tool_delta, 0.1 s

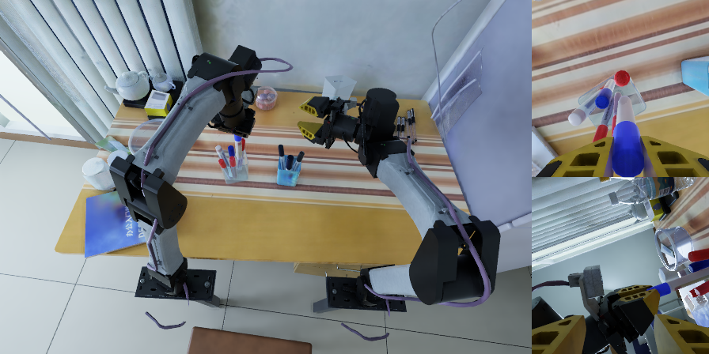R 99 539 459, -86 19 48, 2 94 -34, 43. L -67 591 451, 4 97 23, 96 3 -29, 16. Camera 826, 1 88 47, 100 -1 0

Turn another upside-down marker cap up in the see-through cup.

R500500500500500500501 L498505516498502500496
